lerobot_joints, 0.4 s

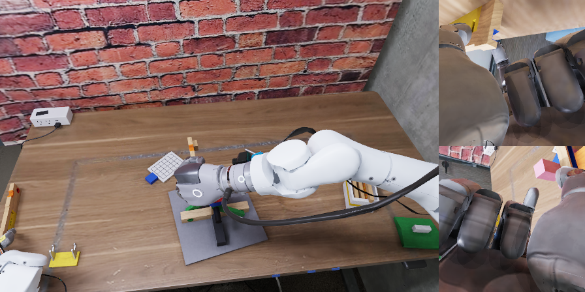R joints 0 -50 -56 -135 -79 44 22, 462 64 272, 86 9 -51, 7 -100 -5, 27, tips -57 -147 230, -54 -180 230, -26 -147 133, -5 -150 127, 11 -158 120. L joints 63 56 10 -93 -37 46 54, 504 629 40, 49 5 -87, -8 100 1, 27, tips -72 150 216, -72 186 217, -34 149 119, -14 153 120, 4 157 115. Camera 41 66 873, 64 -10 -76, -15 -99 0
{"right_j1.pos": -0.2, "right_j2.pos": -50.0, "right_j3.pos": -56.1, "right_j4.pos": -135.0, "right_j5.pos": -78.7, "right_j6.pos": 43.7, "right_j7.pos": 22.1, "right_grip.pos": 28, "right_thumb_x.pos": -57.0, "right_thumb_y.pos": -147.2, "right_thumb_z.pos": 230.0, "right_index_x.pos": -53.7, "right_index_y.pos": -180.5, "right_index_z.pos": 229.8, "right_middle_x.pos": -26.2, "right_middle_y.pos": -147.2, "right_middle_z.pos": 132.5, "right_ring_x.pos": -5.1, "right_ring_y.pos": -150.0, "right_ring_z.pos": 127.0, "right_little_x.pos": 11.4, "right_little_y.pos": -158.2, "right_little_z.pos": 120.4, "left_j1.pos": 62.8, "left_j2.pos": 55.8, "left_j3.pos": 9.6, "left_j4.pos": -93.4, "left_j5.pos": -36.6, "left_j6.pos": 46.2, "left_j7.pos": 53.8, "left_grip.pos": 29, "left_thumb_x.pos": -72.4, "left_thumb_y.pos": 149.9, "left_thumb_z.pos": 216.1, "left_index_x.pos": -71.6, "left_index_y.pos": 185.9, "left_index_z.pos": 216.7, "left_middle_x.pos": -33.8, "left_middle_y.pos": 149.3, "left_middle_z.pos": 119.4, "left_ring_x.pos": -14.3, "left_ring_y.pos": 153.1, "left_ring_z.pos": 119.5, "left_little_x.pos": 3.8, "left_little_y.pos": 157.1, "left_little_z.pos": 114.7}

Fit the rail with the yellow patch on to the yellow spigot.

{"right_j1.pos": -0.2, "right_j2.pos": -50.0, "right_j3.pos": -56.1, "right_j4.pos": -135.0, "right_j5.pos": -78.7, "right_j6.pos": 43.7, "right_j7.pos": 22.1, "right_grip.pos": 31, "right_thumb_x.pos": -57.0, "right_thumb_y.pos": -147.2, "right_thumb_z.pos": 229.9, "right_index_x.pos": -53.7, "right_index_y.pos": -180.5, "right_index_z.pos": 229.8, "right_middle_x.pos": -26.2, "right_middle_y.pos": -147.2, "right_middle_z.pos": 132.4, "right_ring_x.pos": -5.1, "right_ring_y.pos": -149.9, "right_ring_z.pos": 127.1, "right_little_x.pos": 11.4, "right_little_y.pos": -158.2, "right_little_z.pos": 120.4, "left_j1.pos": 61.0, "left_j2.pos": 52.0, "left_j3.pos": 9.1, "left_j4.pos": -90.5, "left_j5.pos": -32.0, "left_j6.pos": 46.2, "left_j7.pos": 51.3, "left_grip.pos": 30, "left_thumb_x.pos": -72.3, "left_thumb_y.pos": 150.0, "left_thumb_z.pos": 216.1, "left_index_x.pos": -71.6, "left_index_y.pos": 185.9, "left_index_z.pos": 216.7, "left_middle_x.pos": -33.8, "left_middle_y.pos": 149.2, "left_middle_z.pos": 119.5, "left_ring_x.pos": -14.3, "left_ring_y.pos": 153.1, "left_ring_z.pos": 119.5, "left_little_x.pos": 3.8, "left_little_y.pos": 157.2, "left_little_z.pos": 114.6}
